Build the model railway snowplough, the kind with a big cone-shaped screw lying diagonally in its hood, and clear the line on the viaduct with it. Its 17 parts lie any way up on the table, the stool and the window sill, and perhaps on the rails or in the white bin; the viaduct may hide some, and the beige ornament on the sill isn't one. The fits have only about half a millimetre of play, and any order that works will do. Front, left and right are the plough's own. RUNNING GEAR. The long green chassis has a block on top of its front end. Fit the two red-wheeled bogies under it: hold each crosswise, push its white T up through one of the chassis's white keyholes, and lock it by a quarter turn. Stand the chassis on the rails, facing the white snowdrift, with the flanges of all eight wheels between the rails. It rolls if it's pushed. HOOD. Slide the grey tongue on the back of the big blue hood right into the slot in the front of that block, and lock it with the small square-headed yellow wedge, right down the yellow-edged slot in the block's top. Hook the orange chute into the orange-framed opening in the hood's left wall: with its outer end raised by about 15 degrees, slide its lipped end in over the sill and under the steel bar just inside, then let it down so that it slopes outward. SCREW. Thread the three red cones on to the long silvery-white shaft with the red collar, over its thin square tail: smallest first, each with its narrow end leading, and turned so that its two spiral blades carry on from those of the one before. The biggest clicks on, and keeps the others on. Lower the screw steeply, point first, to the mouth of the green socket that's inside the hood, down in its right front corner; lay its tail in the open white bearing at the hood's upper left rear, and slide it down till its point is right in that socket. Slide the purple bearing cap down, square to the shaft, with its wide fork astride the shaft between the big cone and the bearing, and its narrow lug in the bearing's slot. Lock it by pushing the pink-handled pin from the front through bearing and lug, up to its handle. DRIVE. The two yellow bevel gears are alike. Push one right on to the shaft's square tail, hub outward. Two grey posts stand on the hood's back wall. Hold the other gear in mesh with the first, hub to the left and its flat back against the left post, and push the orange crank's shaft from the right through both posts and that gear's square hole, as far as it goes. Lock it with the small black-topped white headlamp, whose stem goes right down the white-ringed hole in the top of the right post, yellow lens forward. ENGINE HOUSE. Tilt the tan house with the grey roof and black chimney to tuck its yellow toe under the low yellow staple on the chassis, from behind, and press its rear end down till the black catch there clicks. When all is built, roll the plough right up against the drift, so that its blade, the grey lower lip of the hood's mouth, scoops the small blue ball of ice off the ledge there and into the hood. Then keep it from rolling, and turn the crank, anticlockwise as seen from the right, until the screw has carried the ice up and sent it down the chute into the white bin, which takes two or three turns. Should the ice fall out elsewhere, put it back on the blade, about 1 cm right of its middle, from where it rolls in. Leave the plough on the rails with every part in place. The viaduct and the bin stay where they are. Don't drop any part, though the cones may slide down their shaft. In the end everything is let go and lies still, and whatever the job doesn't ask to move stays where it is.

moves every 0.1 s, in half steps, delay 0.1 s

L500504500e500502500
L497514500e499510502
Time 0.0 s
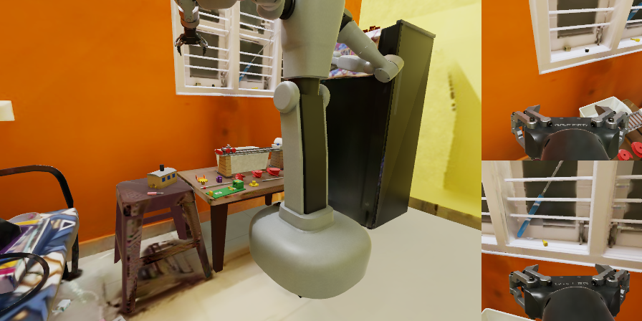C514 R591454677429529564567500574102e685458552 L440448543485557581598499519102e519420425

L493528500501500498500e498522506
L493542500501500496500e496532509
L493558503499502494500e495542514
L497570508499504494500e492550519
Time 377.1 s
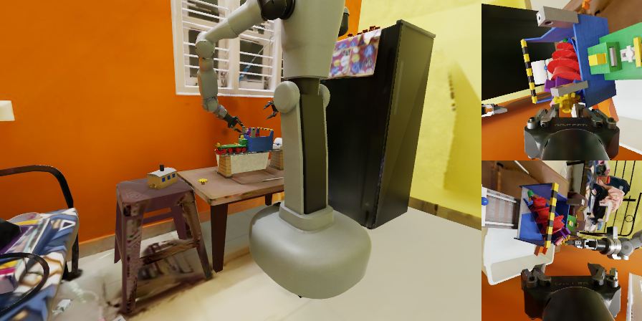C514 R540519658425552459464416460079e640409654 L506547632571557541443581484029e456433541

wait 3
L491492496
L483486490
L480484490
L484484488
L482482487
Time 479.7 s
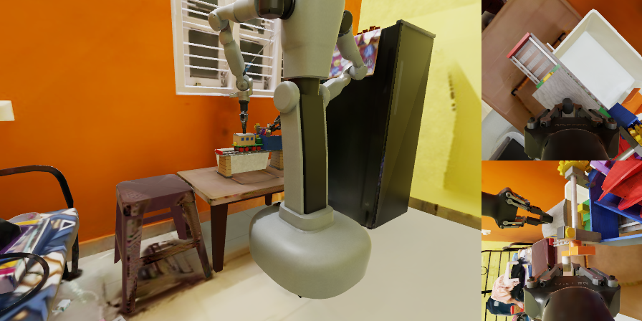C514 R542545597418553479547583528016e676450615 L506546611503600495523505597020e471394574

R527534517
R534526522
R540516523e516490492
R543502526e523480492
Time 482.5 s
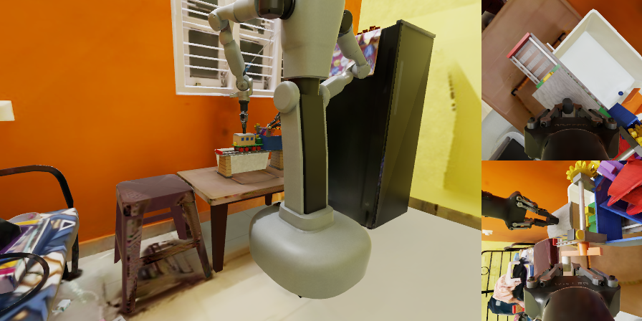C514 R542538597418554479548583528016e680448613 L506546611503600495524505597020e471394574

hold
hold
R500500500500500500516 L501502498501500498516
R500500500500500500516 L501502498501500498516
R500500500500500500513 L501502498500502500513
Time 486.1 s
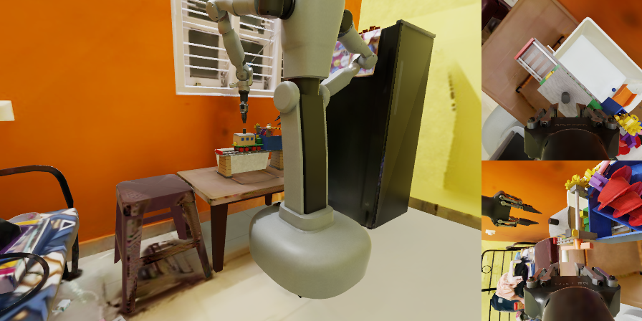C514 R555530600418554479548583528030e688435615 L506531611503600495524504597034e469383570

hold
hold
hold
hold
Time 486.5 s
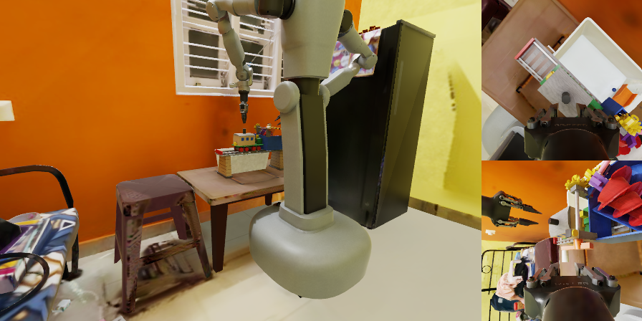C514 R555530600418554479548583528030e688435615 L506531611503600495524504597034e469383570

hold
hold
hold
hold
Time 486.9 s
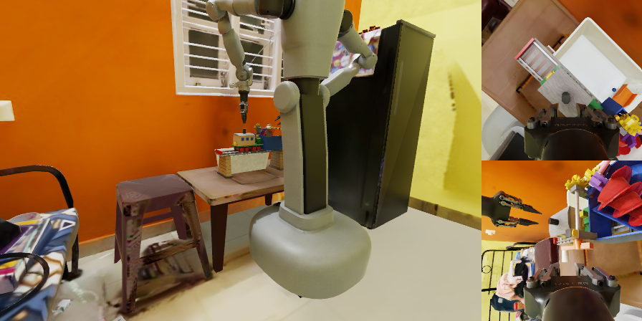C514 R555530600418554479548583528030e688435615 L506531611503600495524504597034e469382570

hold
hold
hold
hold
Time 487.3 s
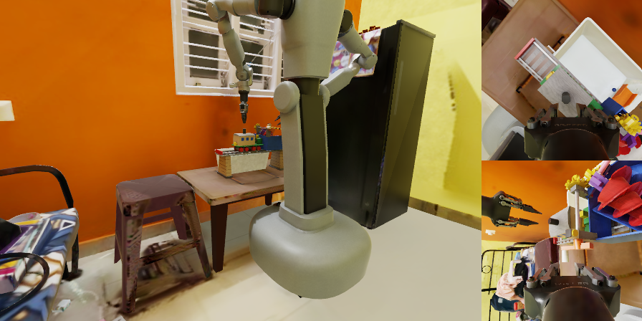C514 R555530600418554479548583528030e688435615 L506531611503600495524504597034e469382570

done
